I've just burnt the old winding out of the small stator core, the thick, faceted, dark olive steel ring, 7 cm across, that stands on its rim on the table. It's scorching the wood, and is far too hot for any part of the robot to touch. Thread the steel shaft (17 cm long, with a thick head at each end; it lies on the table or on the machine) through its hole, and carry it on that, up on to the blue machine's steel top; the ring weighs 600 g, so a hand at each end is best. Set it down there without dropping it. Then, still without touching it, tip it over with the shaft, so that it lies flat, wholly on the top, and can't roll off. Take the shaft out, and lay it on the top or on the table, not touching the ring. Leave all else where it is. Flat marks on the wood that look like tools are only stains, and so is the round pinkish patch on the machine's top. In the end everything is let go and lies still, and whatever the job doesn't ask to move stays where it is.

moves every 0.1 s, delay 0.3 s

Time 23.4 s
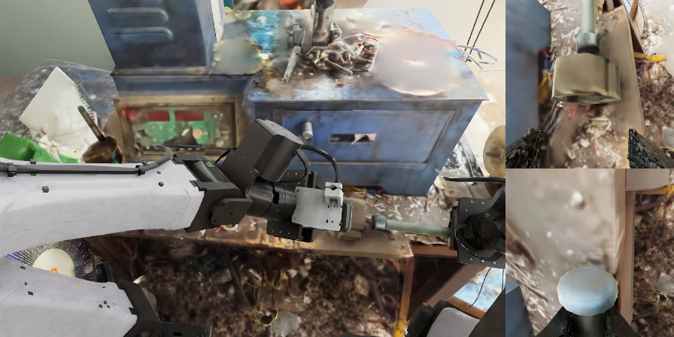C549 R587636324509589546484546413019 L526619326569568526484549414059

R502494506503499499490 L500498502
R502494506503499500490 L500498502
R502494505503499500490 L500498501
R502494505503499499490 L500498501
R502494506503499499490 L500498502
R502494506503499500490 L500498501
R502495505503499500490 L500498501
R502494505503499500490 L500498502
R502494506503499500490 L500498501
R499494507503498501490 L500498501
R497494507504497501490 L500498502
R492494508503497501490 L500499502
R486494509503497501490 L500501503
R480494510503498501490 L501504505
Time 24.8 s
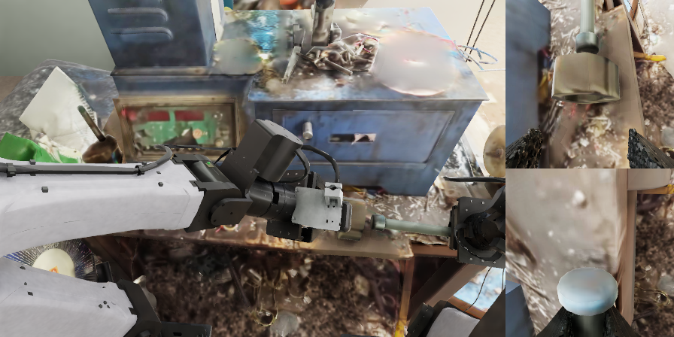C549 R586636325509588546484547413019 L526619326569568526484549414059

R479496507 L501507507
R480499503 L503513509
R483501501499503500490 L503518512
R484501501499504500490 L503521514
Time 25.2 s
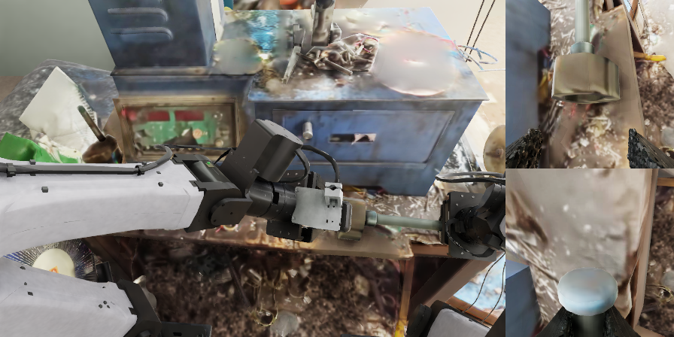C549 R580634328505587550488550414019 L526619326569568526484549414059

R484501501499504500490 L503522513
R484501501499504499490 L504524511501503498500
R484501501499505499490 L504526510501504498500
R484501502499505499490 L502525507501504499500
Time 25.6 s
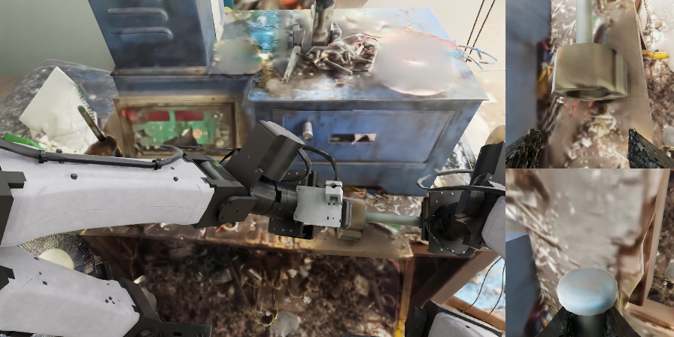C549 R573634329504586550489550414019 L527623330567569528486548414059

R486500502499505499490 L501522505501504499500
R489500502499506498490 L501518503501504498500
R494500501499506498490 L500516501500504499500
R497499501500506498490 L499516499499504499500
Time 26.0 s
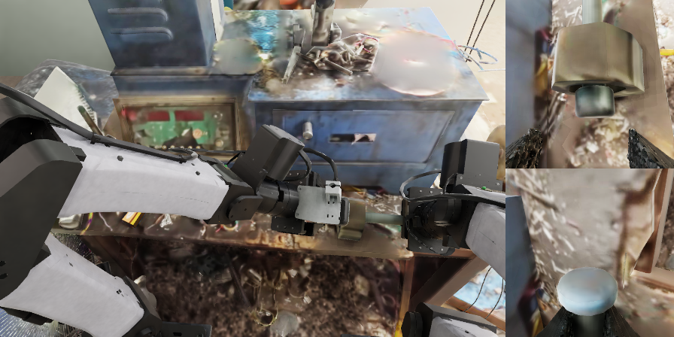C549 R566634330502587550489550414019 L528628334567568528486549414059

R499499501500505497490 L499514497499504499500
R498499502500504497490 L498514497499504500500
R498499502500504497490 L498515497499504500500
R498499502500504497490 L497516497499503500500
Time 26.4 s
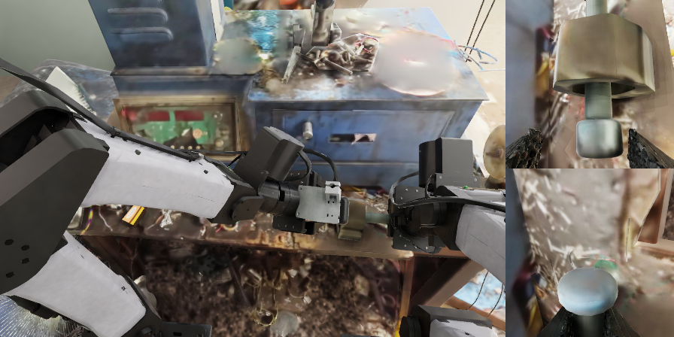C549 R561634331503587549487549414019 L529630335568567529487550414059

R499499503500504497490 L497515497499503500500
R502499502500503497490 L497514496499503500500
R505499502500503497490 L496513495498503501500
R507499502500503497490 L496514494498503501500
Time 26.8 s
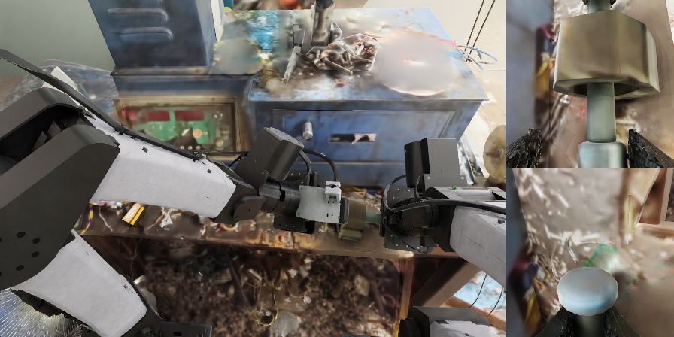C549 R558634331503587549487549414019 L529631336569567529486550415059

R506499502500503497490 L495514494498503501500
R506499502500503497490 L496514494498503501500
R506499502500502497490 L495514494498503501500
R506499502500502497490 L495514494498503501500
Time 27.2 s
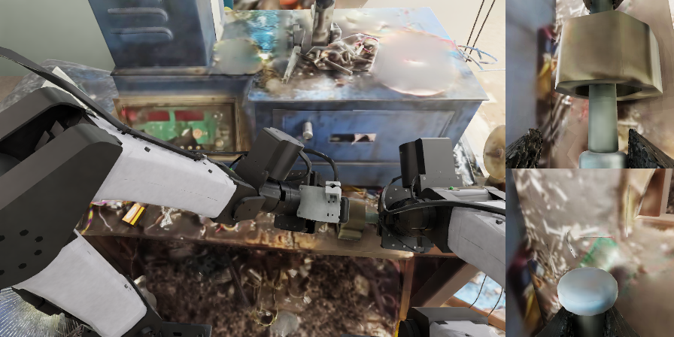C549 R557634331503587549486549414019 L529631336569566529487551415059

R506499502500502497490 L495514494498503501500
R506499502500502497490 L496514494498503501500
R505499502500502497490 L495514494498503501500
R505499502500502497490 L496512495498503501500
R506499502500501497490 L498508496
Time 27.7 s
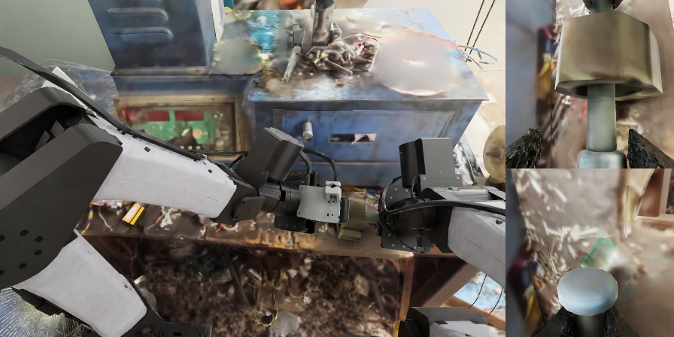C549 R557634331503587549486549414019 L529631336569566529487551415059

R506499502500501497490 L498507496
R506499502500501497490 L498507496
R505499502500501496490 L498507496
R505499502500501497490 L498508496
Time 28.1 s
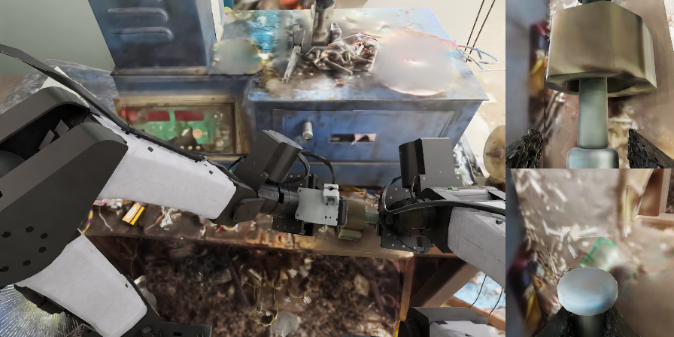C549 R557634331503587549485549414019 L529632336569567528486550415059

R506499502500501497490 L498507497
R506499502500501497490 L498507497
R506499502500501497490 L498506497
R506499502500501497490 L498506497
R506499502500501497490 L498506497
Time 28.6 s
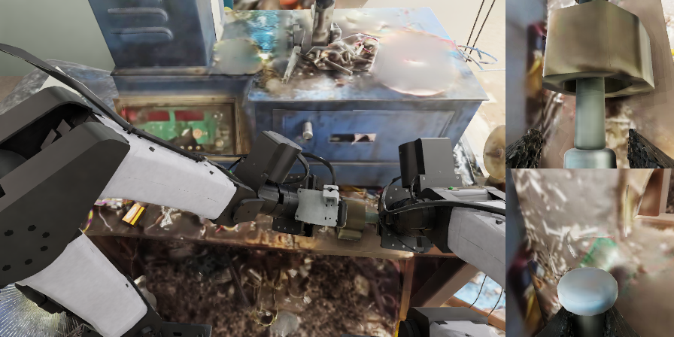C549 R557634331503587549485549414019 L529633336569567527485550415059

R505499502500501497490 L498506497
R504499502500501497490 L498506497
R503498503 L498506497
R502498503 L498506497
R502497503 L498505498
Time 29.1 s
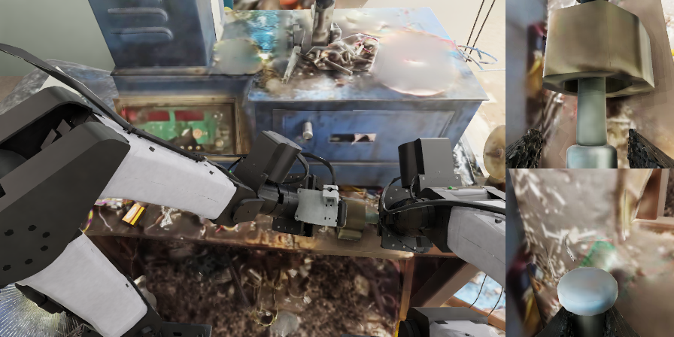C549 R558635331505587548485548414019 L529633336569567527485550415059

R501497503 L499503499
R501497503
R501497503
R501497503
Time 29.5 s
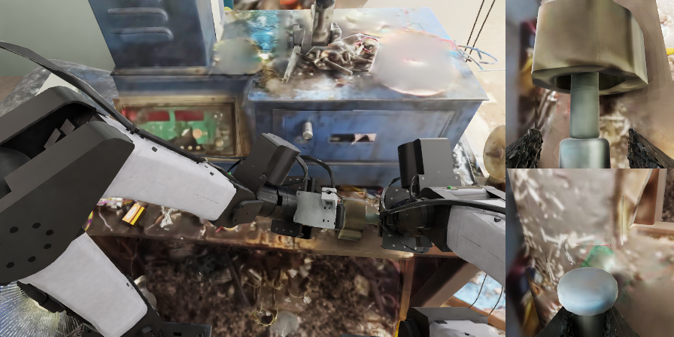C549 R558635330506588548485548414019 L528634335569568526484549414059

R501497503
R501497503 L498503499500500500460
R501497503 L497505499500500500460
R501497503 L498504499500500500461
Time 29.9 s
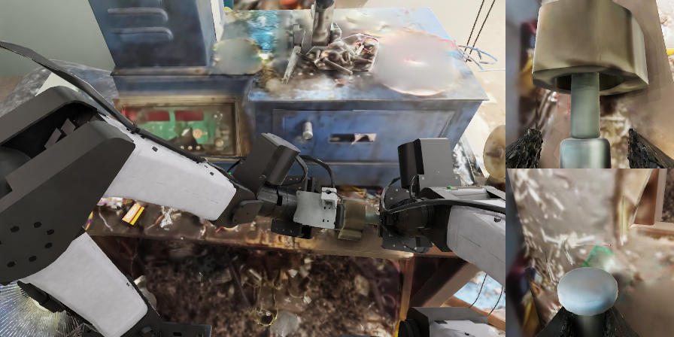C549 R558635330506588548485548414019 L528634335569567526484549414059

R500497503 L498503499500500500471
R500497503 L498503499500500501471
R500497503 L497503499500500501471
R500494503 L497500499
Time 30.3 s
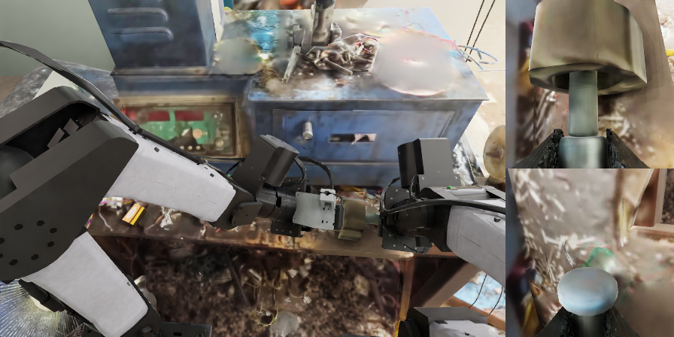C549 R559635330506588548486548414019 L528634335570567526484549414030

R500492502 L498497498
R501483501502499500490 L498488496501499501490
R502474500503498500490 L499479494502498501490
R506458498507495500490 L503463489505495501490
R509448496510492501490 L505453485508491502490
R515437498513489501490 L511441485511488503490
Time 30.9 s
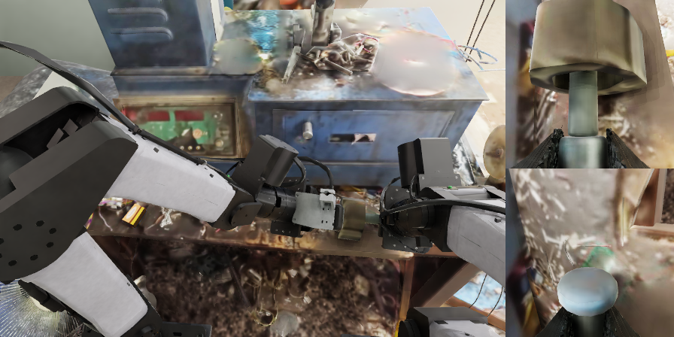C549 R558633330506587549486549414019 L528633335571566526485550415030

R519425506517488500490 L515430492515486502490
R523416515519487499490 L519422500517485502490
R523413519520486499490 L520420504517485502490
R522412521520485500490 L519419505516485502490
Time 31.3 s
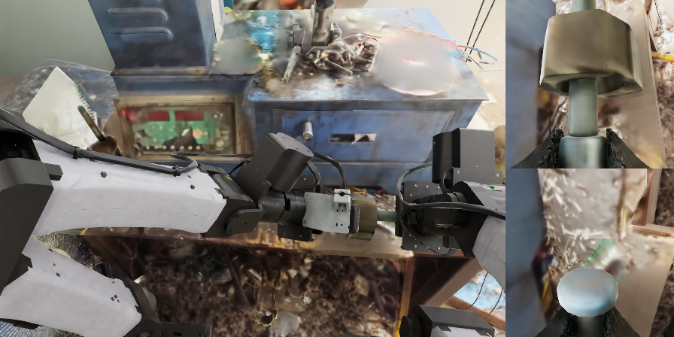C549 R562623326502586552490552415019 L531622329568565533489554416030

R520412523521483500490 L517420505515484502490
R519414522520483500490 L517423504514484502490
R518415520520483500490 L517425503514484502490
R517416520520483501490 L517426503515485502490
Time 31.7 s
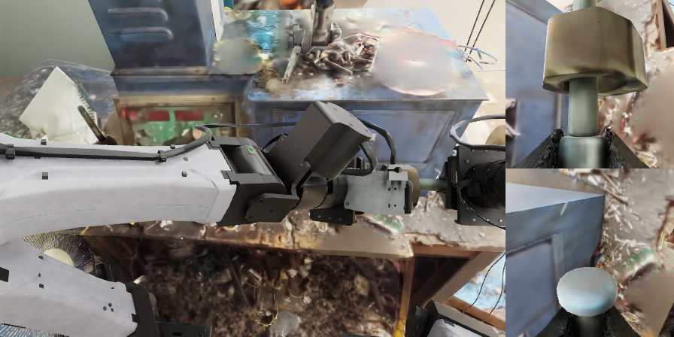C549 R573598329498578563498563422019 L542597328564559550498566425030

R515417521520483502490 L515425504515485503490
R512426529520484503490 L513434513515486503490
R509435535519485503490 L510443521514487504490
R503452542517487504490 L504460530511489504490
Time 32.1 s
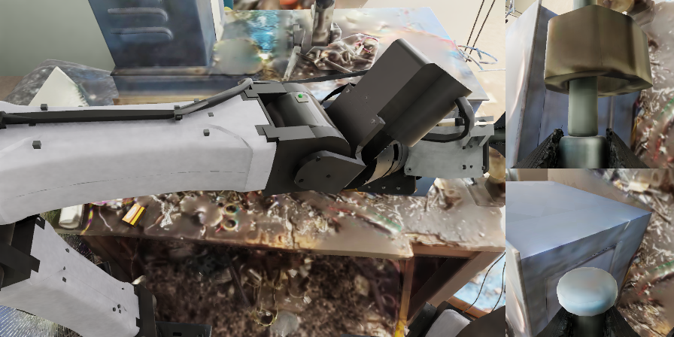C549 R583576334491571570507570429019 L553576330558552563507574433030

R500462547515489504490 L501470537510492504490
R496470542514492504490 L496477534508494504490
R494473547514494503490 L495480538508496504490
R496473548513496503490 L496482541507497503490
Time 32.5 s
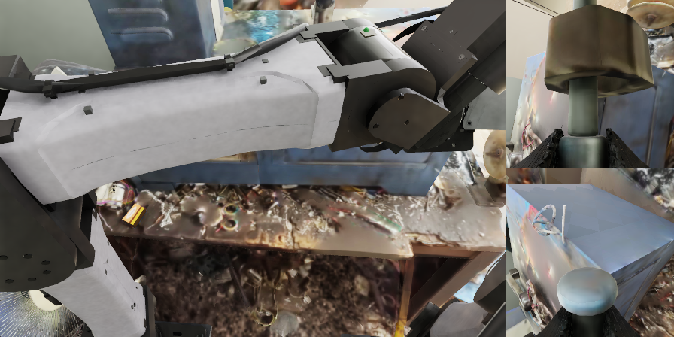C549 R590566344484566573513575435019 L560566337551548571512579439030

R496472544513496501490 L496481537507498501490
R499472546513497500490 L498482539506498500490
R501473546513498500490 L500484540506499500490
R501472539513498499490 L501483533506499499490
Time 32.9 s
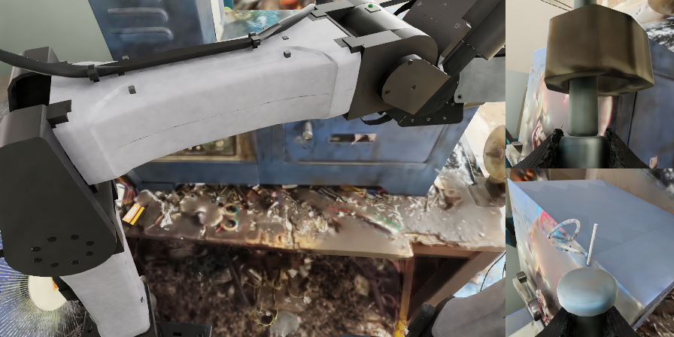C549 R589568355480566573512575436019 L559566347548548573511580440030

R501474538513498499490 L500485532506499499490
R501475534512498499490 L500486528505499499490
R501477535512498499490 L500487528505499499490
R500477529512498499490 L499488522504498499490
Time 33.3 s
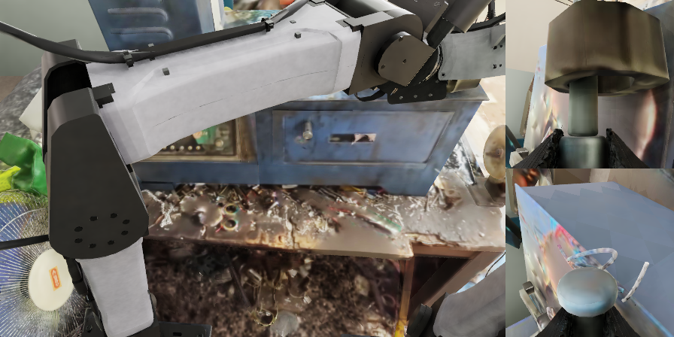C549 R589568365479565573512576436019 L560567358548548574510580441030

R500480524511498499490 L499490517504498499490
R500482521510498499490 L499493514503498499490
R500483521510497499490 L499494514503498499490
R499484520510497499490 L499495513503498499490
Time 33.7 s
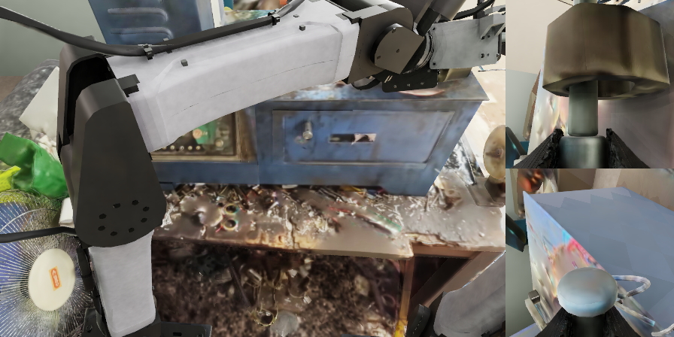C549 R590569372479564574511577437019 L560568365548547574510581442030

R499485517510497499490 L498496511503498499490
R499487515510497499490 L498497509503498499490
R499490514509497499490 L497500508503497500490
R498492513509497499490 L497502507502497500490
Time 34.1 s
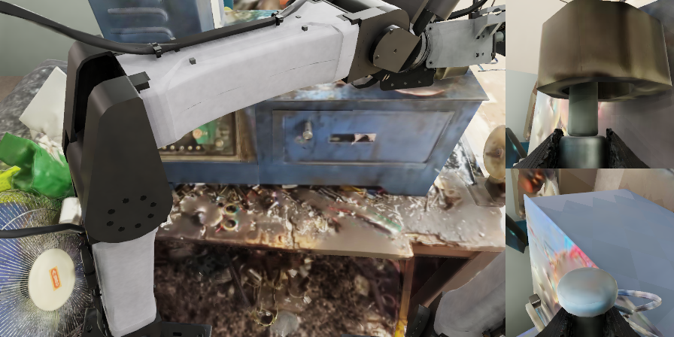C549 R590570374479563575511577438019 L560569367548546574510582443030

R498493512508497499490 L497503506502497500490
R497493511508497499490 L496502505501497500490
R498491510508497499490 L497500504
R498490509508497500490 L496499503
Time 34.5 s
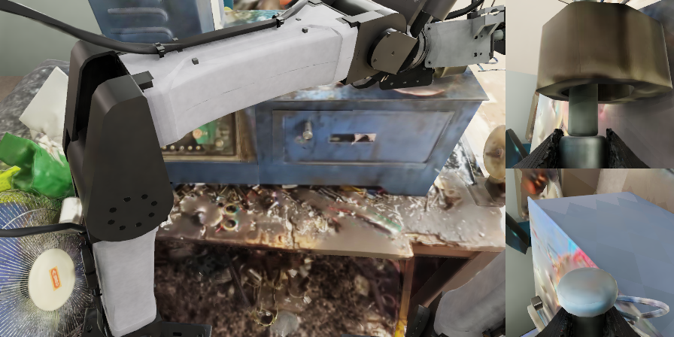C549 R590570376480562576512578439019 L560569368549545575510582444030

R498489509508497499490 L496499503
R498490509508497499490 L496499503
R498490509508497499490 L497499502
R498489509508497499490 L497498502
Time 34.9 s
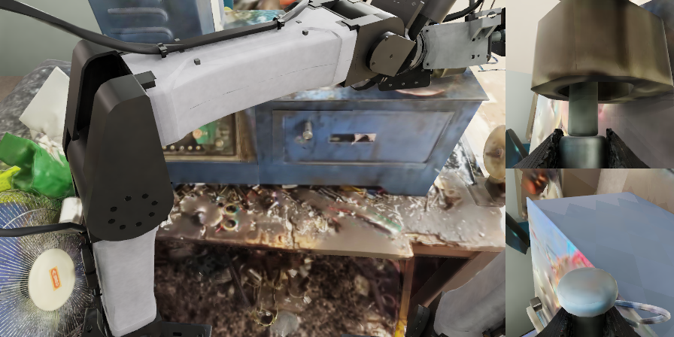C549 R590570376480562576512578439019 L560570369549545575510582444030

R498489508508497499490 L497498502
R498489508508497499490 L497498502
R498489508508497499490 L497498502
R498489508508497499490 L497498502
R498489508508497499490 L497498502
R498488508508497499490 L497497501
R498487507507497498490 L498497501
R499486506507498498490 L498497500
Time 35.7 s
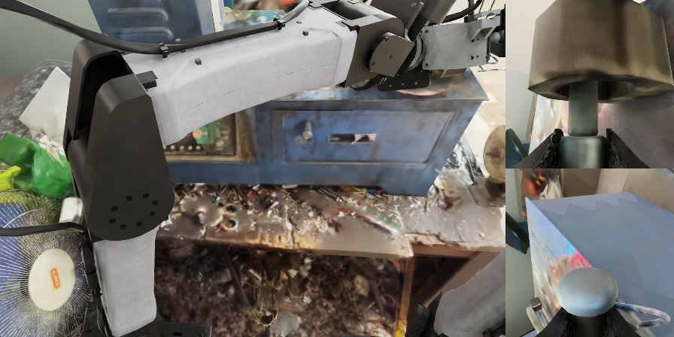C549 R590571376479562576511579439019 L560570369548545575510582444030

R499486506507498498490 L498497500
R499486506507498498490 L498497500
R499487506507498498490 L498497500
R499487506507498498490 L498497500
R499486506506498498490 L498497500
R500486505506498497490 L499497500
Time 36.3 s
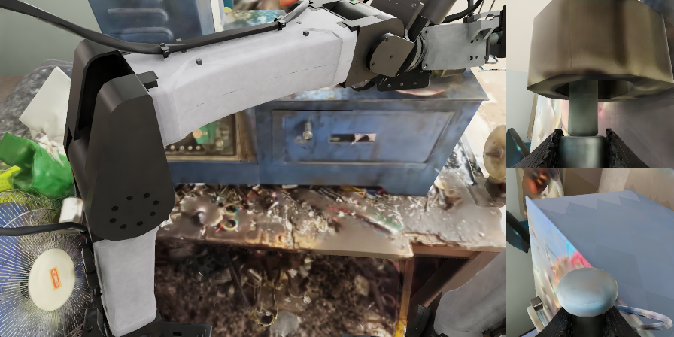C549 R590571377478561576511579440019 L560570369548545575509583445030

R500486505506498497490 L499497500
R500486505506498497490 L499497500
R500486505506498497490 L499497500
R500486505506498498490 L499497500
R500487505506498498490 L499497499500499499523
R500487505505498498490 L498496498500499499523
R500488504505499498490 L494494493500499500520
R497493500 L491491487
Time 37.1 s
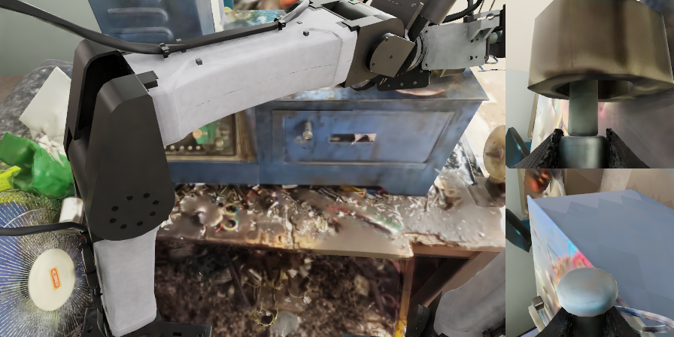C549 R590571377478560577511580441019 L560570369548545576510583445032

R497496495 L481486478501501502500
R498497492498500503490 L473480468502503501500
R497498491498500504490 L476478472503503501500
R498498490497500504490 L473479473503507500500
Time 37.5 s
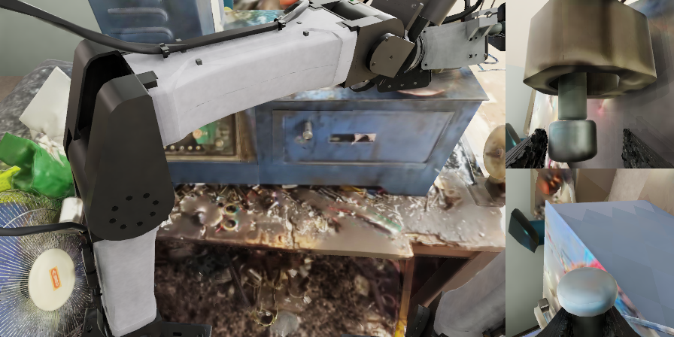C549 R591568379480556580516583446019 L559571369546546576512581443052

R498498489497500504490 L469485476503510501500
R499498488497500504490 L467493475502513503500
R500498487497500504490 L466487474503517501500
R500499487497500503490 L465485475504520500500
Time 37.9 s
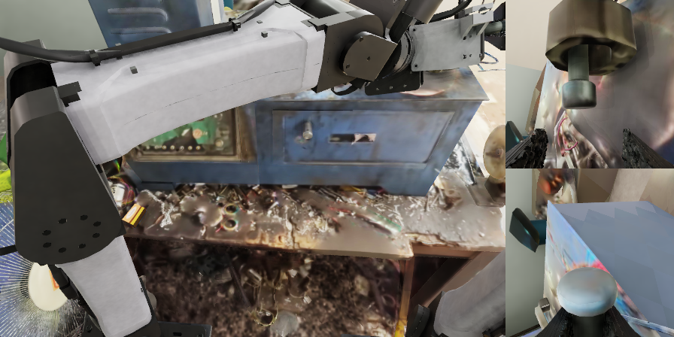C549 R591568379480555581516583447019 L550567359548546575511581443052

R500499486496500503490 L463488473503523501500
R499499487496500503490 L477489478504520501500
R497499487496500503490 L479491475504521501500
R496499488496500504490 L477497472503522503500
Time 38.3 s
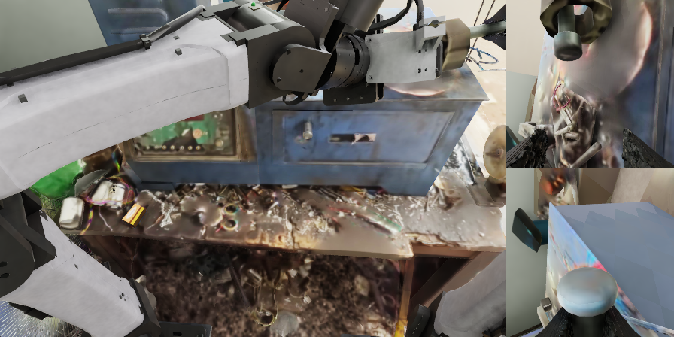C549 R592568379480555581516584448019 L537564353557546569506581441052

R496499488496500504490 L468499469502524503500
R496500488496500504490 L476495474503520502500
R496500488496500504490 L480495472503521502500
R496500488495500504490 L484500472503521503500
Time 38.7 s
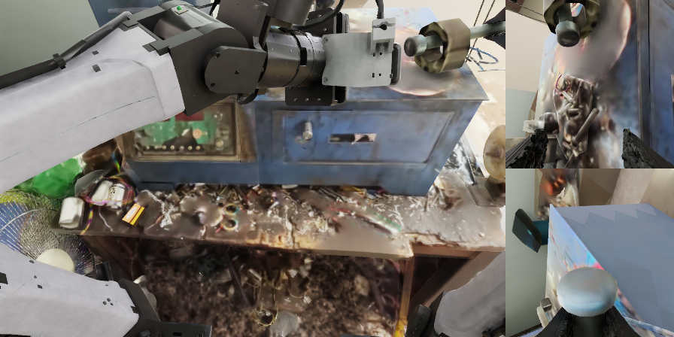C549 R593568379480554581516584448019 L528562349565545561499581441052

R496500488495500503490 L481505474502519504500
R496500488495500503490 L483503475502518503500
R496501488495500504490 L487501475502517502500
R496501488495500504490 L491502478502516502500
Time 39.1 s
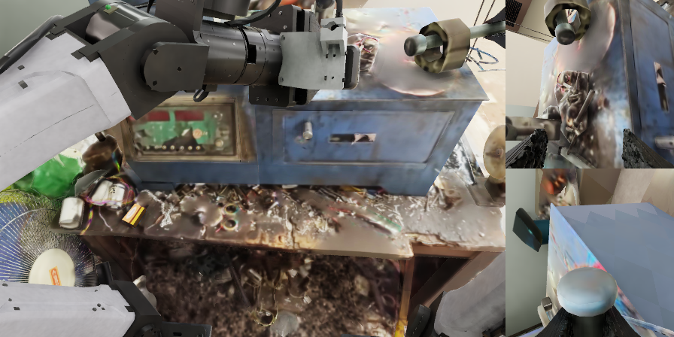C549 R593567379479554581516584448019 L521560345572544554494582442052

R496501488495500504490 L493504480502514502500
R496501488495500504490 L494504481502513502500
R496501488495500504490 L494503482502512502500
R497501488495500504490 L493502483503512502500
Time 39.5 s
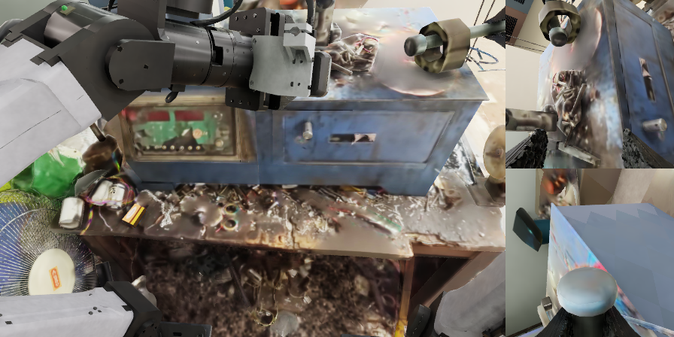C549 R593567379479554581516584448019 L516559341576544547489581443052

R496502488495501504490 L493501483503511501500
R494504489495500504490 L494501484503510501500
R494504490495500505490 L497501485503510501500
R494504490495500505490 L499502487502509501500
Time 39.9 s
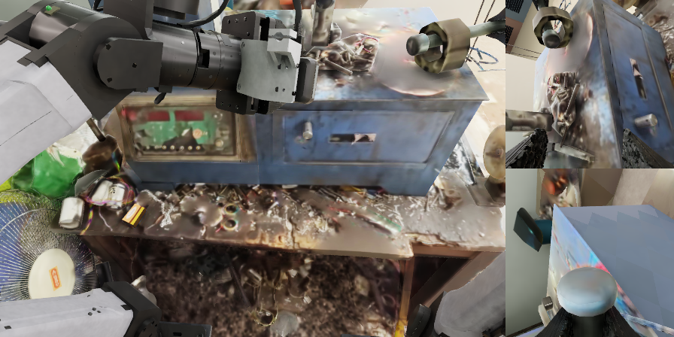C549 R593566378480554582517584449019 L514559340578544544486581443052

R494504490495500505490 L500503488502508501500
R494504490495500505490 L500502489502507501500
R493504490495500505490 L500502490503506501500
R493504490495500505490 L500502490503506501500
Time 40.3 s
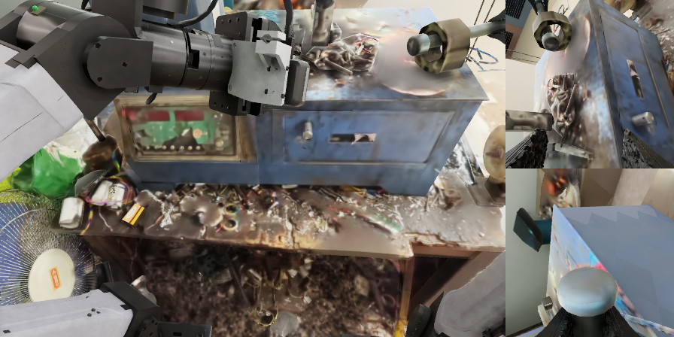C549 R593566378480554582517584449019 L512559339579544542484581444052

R493504491495500505490 L500502490503506501500
R493504490495500505490 L500502490503506501500
R493504490495500505490 L500502490503506501500
R493504490495500505490 L500501490503506501500
R493504490495500505490 L501500492502506501500
R493504490495500505490 L501500494501504501500
R494504491495500504490 L501501496501503501500
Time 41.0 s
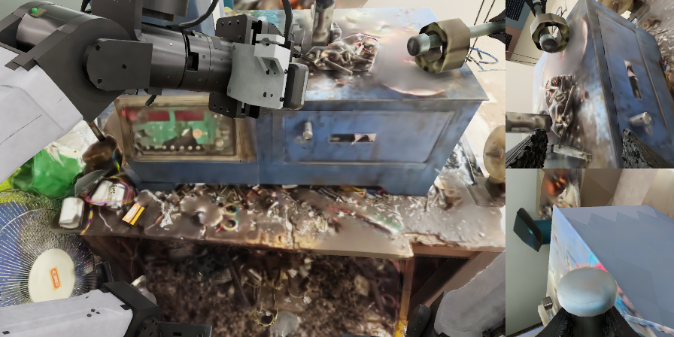C549 R593566378480554582517584449019 L512559337580544541483582445052

R494503492496500503490 L501501497
R496502494497500502490 L501500497
R496502495497501502490 L501500497
R497501496 L501500497
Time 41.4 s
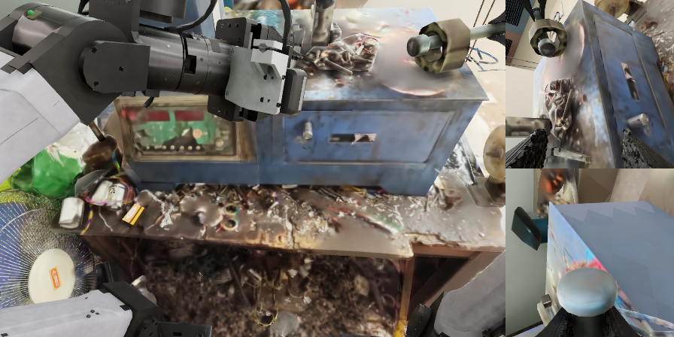C549 R593567377478555580515583447019 L512559337581544540482582446052

R497501496 L501500497
R497501496 L501500497
R498501497 L501500497
R498501497 L500500498
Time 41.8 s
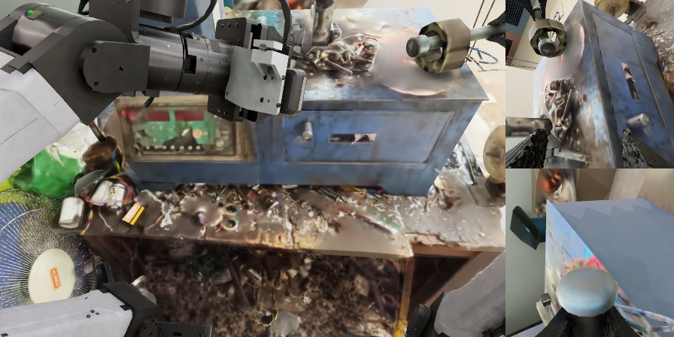C549 R592567377478556580515583446019 L512559337581544540481582446052

R498501497
R498501497
R498501497
R498501497
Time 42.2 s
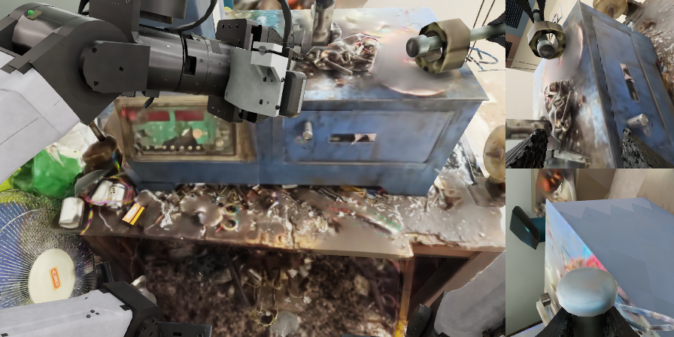C549 R592567376478556580515583446019 L512560336581544539480582447052

R499500498
hold
hold
hold
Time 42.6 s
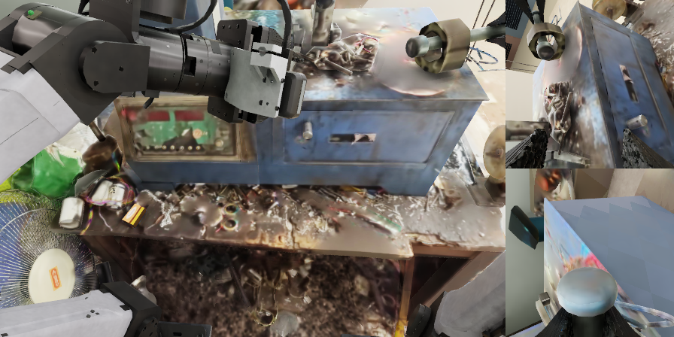C549 R592567376478557579514582445019 L513560336581544538480582447052

hold
R500505504500499500490
R500509508500497499490
R500509508500497499490
R500510506500496499490
R510510508500496499490
R519510511500496500490
R524510513500497499490
R528510513
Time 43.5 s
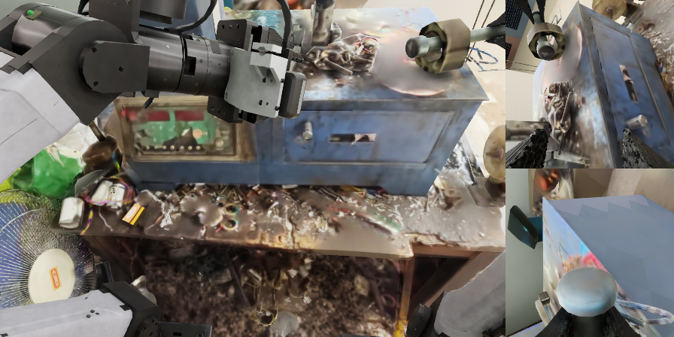C549 R592567376477557579515582445019 L512560336581544538480582447052

R525508511501498496490
R522506511501498493490
R520502510502498488490
R522498510503500484490
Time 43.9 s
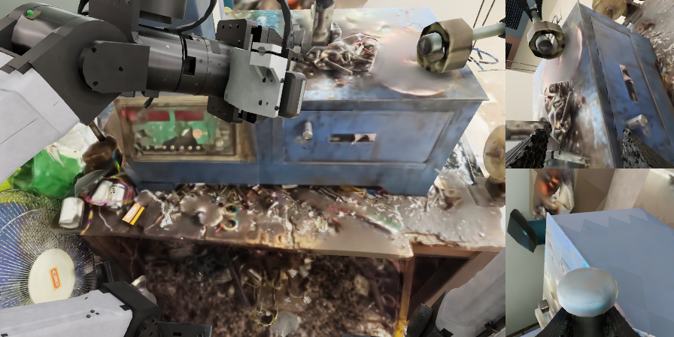C549 R599567378479557579518582445019 L512560336581544538480582447052

R521494509504501480490
R520490510505501477490
R515485509506501474490
R510480507507502472490
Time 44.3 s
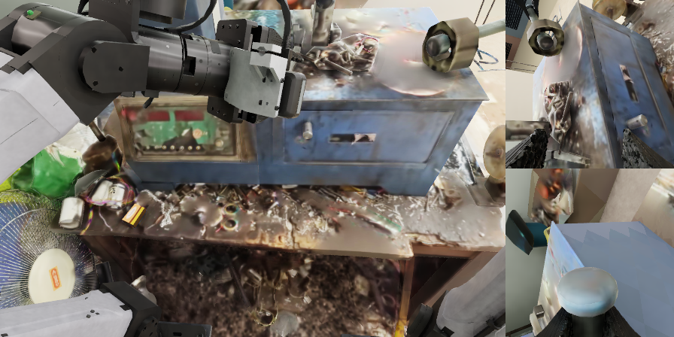C549 R602564379484557580526581448019 L512560336581544538480582447052

R501476505508501470490
R497478503508501470490
R494484503506502472490
R492484503506502473490
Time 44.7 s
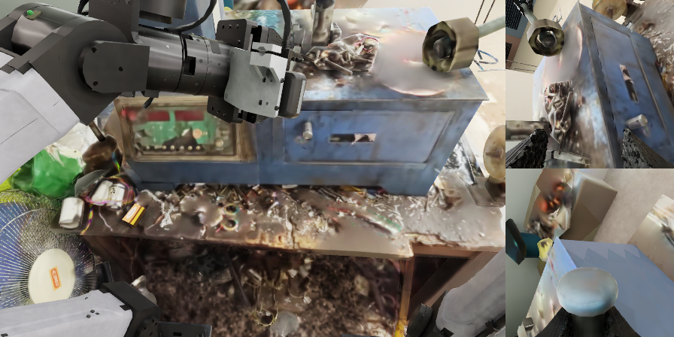C549 R604560380495556583539578451019 L512560336581544538480582447052

R489483503506501473490
R487482502505502473490
R486480502505502473490
R486478502505503472490
